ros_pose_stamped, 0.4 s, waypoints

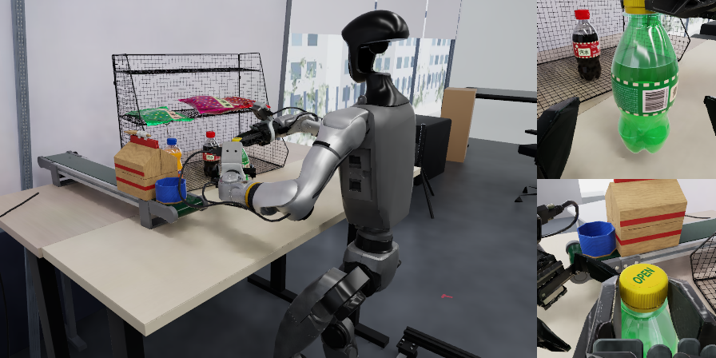R 354 83 178, 34 92 -20, 94 -35 -1, 29. L 323 130 123, 64 -77 0, -77 -64 0, 80. Camera -401 902 443, 59 -75 -32, -78 -62 1
right_pose: {position: {x: 0.3541, y: 0.0829, z: 0.1782}, orientation: {x: -0.640, y: -0.439, z: -0.517, w: 0.362}}
right_gripper: {position: 0.0292}
left_pose: {position: {x: 0.3228, y: 0.1297, z: 0.1230}, orientation: {x: 0.638, y: -0.302, z: 0.641, w: 0.302}}
left_gripper: {position: 0.0803}

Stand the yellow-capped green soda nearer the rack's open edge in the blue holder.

right_pose: {position: {x: 0.3558, y: 0.0838, z: 0.1864}, orientation: {x: -0.633, y: -0.433, z: -0.526, w: 0.370}}
right_gripper: {position: 0.0000}
left_pose: {position: {x: 0.3228, y: 0.1298, z: 0.1229}, orientation: {x: 0.638, y: -0.301, z: 0.641, w: 0.301}}
left_gripper: {position: 0.0816}
